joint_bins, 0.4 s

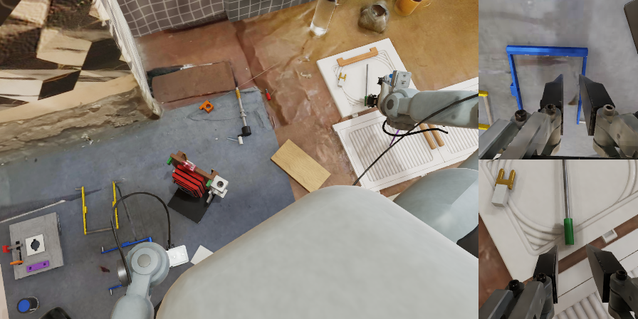R joints -40 16 -52 73 122 4 17, 328 -644 85, 37 -30 -88, -63 -77 0, 28. L joints 74 -54 4 -111 75 28 80, 234 223 105, 10 14 -99, -97 24 -6, 15. Camera 98 18 1202, 25 -15 -96, -52 -85 0

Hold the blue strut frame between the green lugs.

128 128 128 128 128 128 128 70 127 128 130 137 135 128 130 36
